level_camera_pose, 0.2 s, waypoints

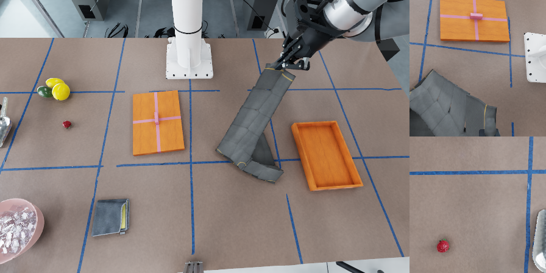R -736 606 371, 12 99 6, -99 12 -3, 88. L 238 409 428, -27 94 19, -7 -22 97, 12. Camera 825, 4 91 42, 100 -4 0
R316652343512599506401512497088 L560602357473594519493478597012

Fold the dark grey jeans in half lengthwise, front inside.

L560620377476595519497480598000
